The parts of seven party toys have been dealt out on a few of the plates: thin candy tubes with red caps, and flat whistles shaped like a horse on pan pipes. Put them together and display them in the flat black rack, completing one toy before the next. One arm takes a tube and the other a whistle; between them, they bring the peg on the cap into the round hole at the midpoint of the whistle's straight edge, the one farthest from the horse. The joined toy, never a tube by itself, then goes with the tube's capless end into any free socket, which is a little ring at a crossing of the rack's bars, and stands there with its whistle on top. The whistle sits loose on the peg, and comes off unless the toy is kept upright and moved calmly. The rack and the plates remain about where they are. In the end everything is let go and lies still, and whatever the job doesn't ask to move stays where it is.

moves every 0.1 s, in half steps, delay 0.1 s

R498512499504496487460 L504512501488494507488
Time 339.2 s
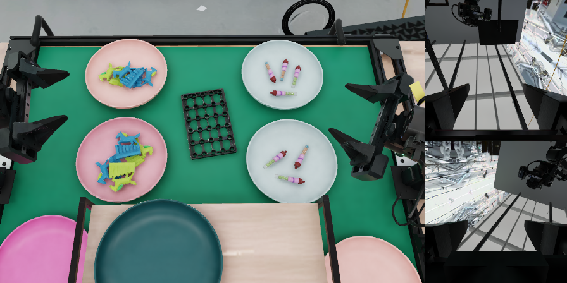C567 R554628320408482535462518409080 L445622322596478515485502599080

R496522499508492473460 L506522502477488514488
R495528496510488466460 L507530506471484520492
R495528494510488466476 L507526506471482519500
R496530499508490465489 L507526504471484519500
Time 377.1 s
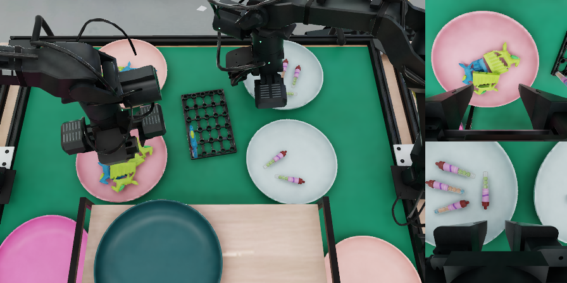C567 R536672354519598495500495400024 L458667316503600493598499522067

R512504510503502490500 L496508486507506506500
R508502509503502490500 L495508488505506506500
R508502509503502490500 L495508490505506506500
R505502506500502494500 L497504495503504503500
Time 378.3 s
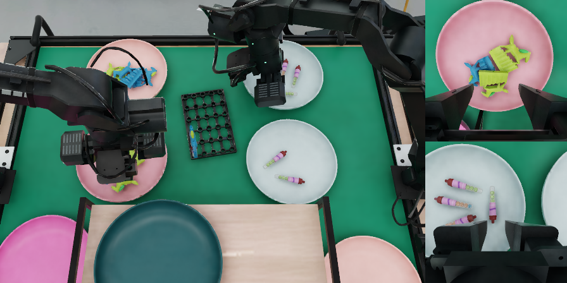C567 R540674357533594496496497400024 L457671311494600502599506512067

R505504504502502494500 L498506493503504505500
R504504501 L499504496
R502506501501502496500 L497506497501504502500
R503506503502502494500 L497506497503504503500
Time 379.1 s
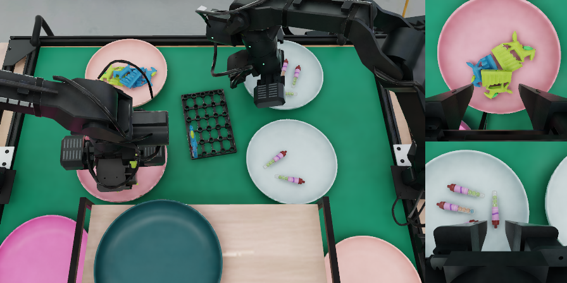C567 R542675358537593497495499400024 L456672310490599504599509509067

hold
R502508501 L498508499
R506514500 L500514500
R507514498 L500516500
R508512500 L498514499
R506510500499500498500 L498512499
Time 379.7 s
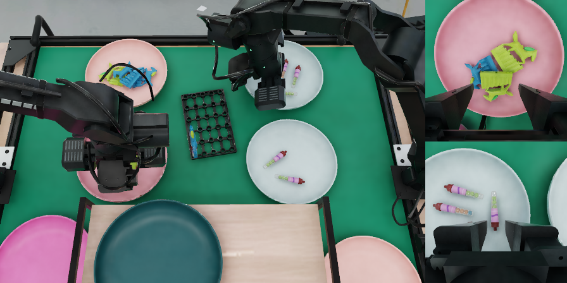C567 R543678357537593497494499400024 L456675310490599504599509509067

R506512500 L498512499
R506510500 L500510500500498500500
R504508499 L500508500
R502506501 L499506502
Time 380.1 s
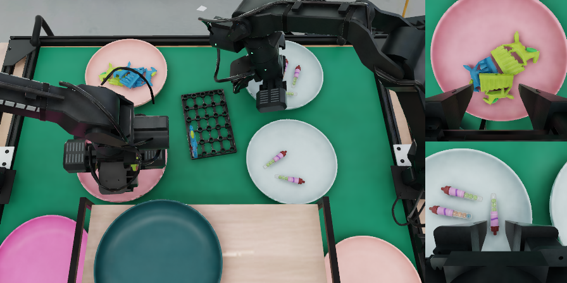C567 R544680357538592496494498400024 L456677310490599504599509510067

R502506501 L498508501
R504508501 L498510499
R504508499 L498510499
R504508501 L500508500
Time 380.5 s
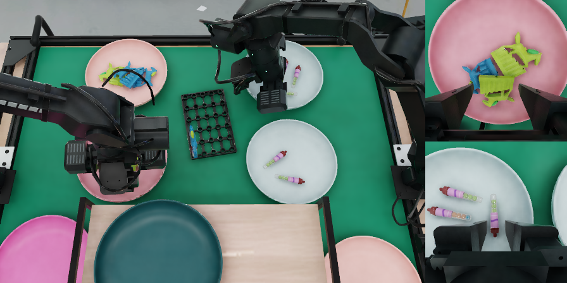C567 R544681357538592496494498400024 L455678310490599504599509510067

R502506501 L498506499
R502506499 L500506500
R504508499 L498510499
R504508501 L500510500
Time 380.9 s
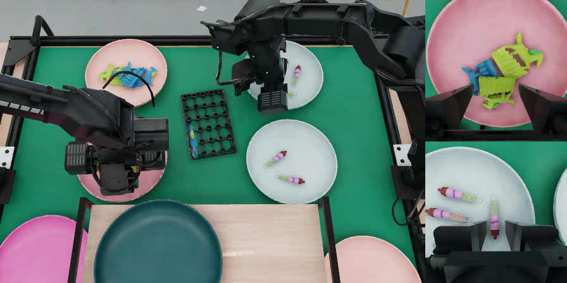C567 R545683357538592496494498400024 L455680310490599504599509510067

R504508501 L498510499
R504508499 L500508500
R502506499 L498508499
hold
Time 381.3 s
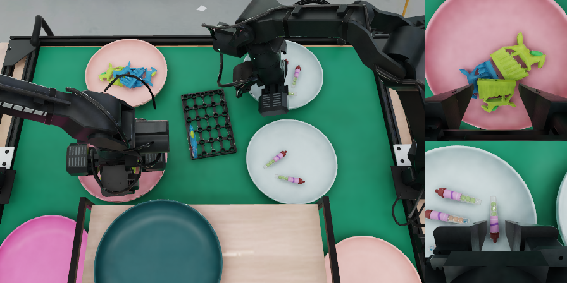C567 R545684357538592496494499400024 L455681310490599504599509510067

hold
hold
hold
R500500500500500500476 L500500500500500500460
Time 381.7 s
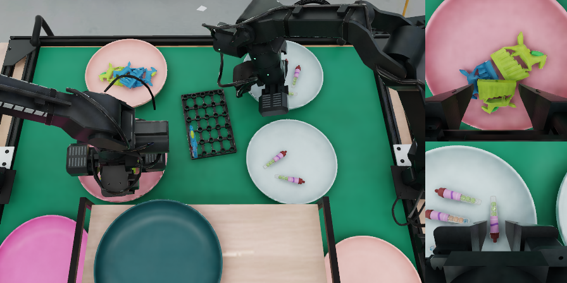C567 R545684357538592496494499400024 L455682310490599504599509510067

R502500501500500500476 L500500500499500502460
R499500502500500500488 L500500500500500500460
R500500500500500500492 L502500501500500500460
R500500500500500500492 L500500500500500500460
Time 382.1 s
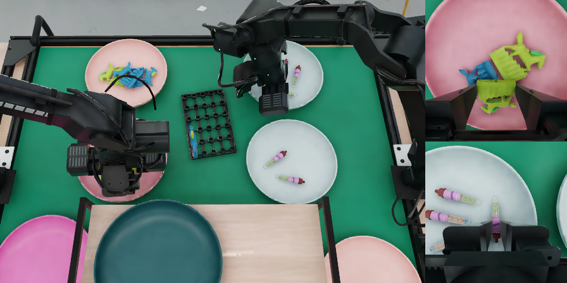C567 R546684357538592496494498400010 L455682310490599504599509510054

R500500500500500500492 L500500500500500500460
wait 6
R499490502501500502492 L501488502497498497490
R499480504 L503476503495496494490
R498474506501500504492 L505470504493494494490
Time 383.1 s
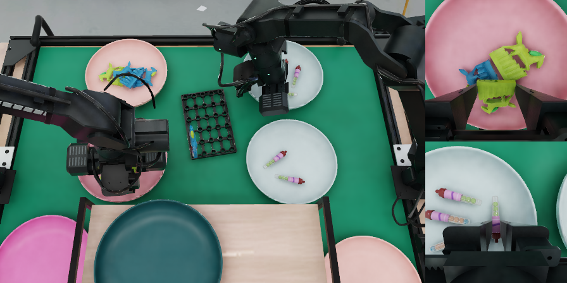C567 R545683358537593497494499400010 L456680311492600503599507512054

R499474504500502506492 L505472504493494494490
R493480508499502510492 L510476509491492489490
R490482514500504513492 L514480515488490486490
R489482515500504515492 L518484516488488486490
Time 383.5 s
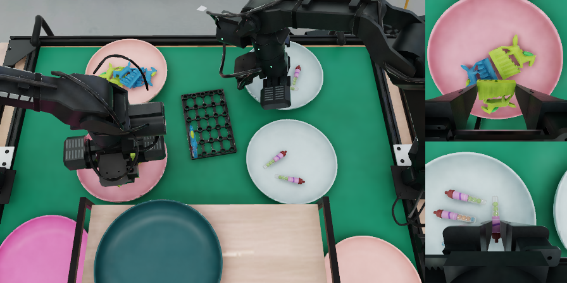C567 R545679360532595496493498400010 L457675312499600496599502517054

R488484513502504515492 L518486518488488486490
R485486514502504515492 L520486518486488483490
R485486514502502515492 L520486518486488483490
R483488514499502516492 L518488518488488486490
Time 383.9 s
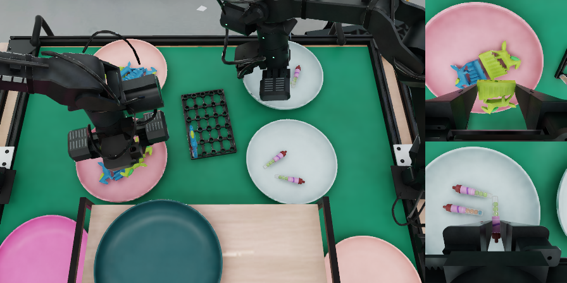C567 R542676362523597496491498400010 L461672316510599487596493526054

R483486514499504516492 L520486518488488486490
R481488515501504517492 L520486518486488485490
R481488515501502517492 L520488518486488483490
R481490513501502517492 L519488520488488484490
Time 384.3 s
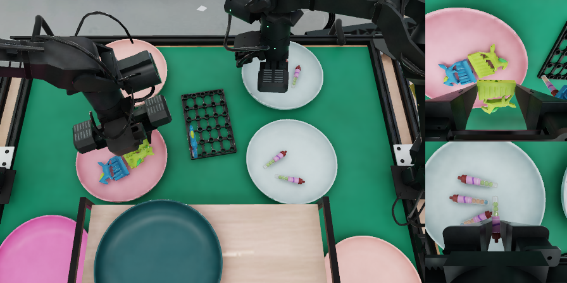C567 R538674365511599497489498401010 L465670320521596480593487535054

R481488513501502517492 L519490520488488486490
R479490515501502517492 L520488518488486486490
R481490513499502516492 L521488519486486483490
R481488515501502519492 L519490520486488483490
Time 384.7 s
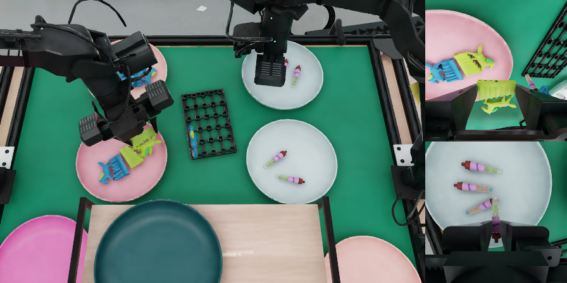C567 R535672368500600497487497401010 L469668324533591474587481545054

R478490512501502519492 L519488520486488483490
R478492512501502519492 L520490518486488485490
R478490510500500521492 L520490518488488486490
R479490508500500521492 L520488518488488486490
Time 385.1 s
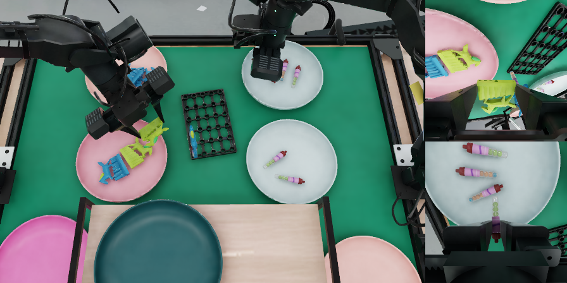C567 R530671370487599497486495401010 L473666328545584470580476555054

R476490510500500521492 L519490520486488485490
R477492508500502521492 L519490520486488485490
R477492506502500521492 L519490520488488484490
R475494505502500521492 L521490521488488484490
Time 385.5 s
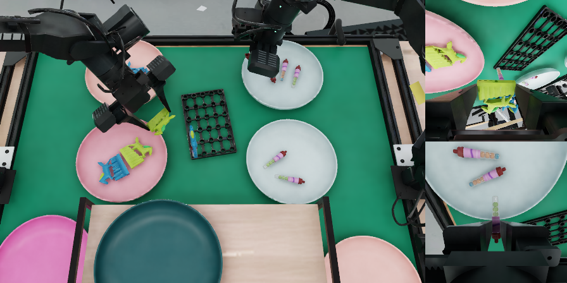C567 R526669372472596498487494401010 L477664333557576467572473564054

R475494505502500521492 L519490520486486485490
R474494503499498523492 L519488520486486485490
R475492501501498523492 L520488518486488485490
R475494499501498523492 L519490520486488485490
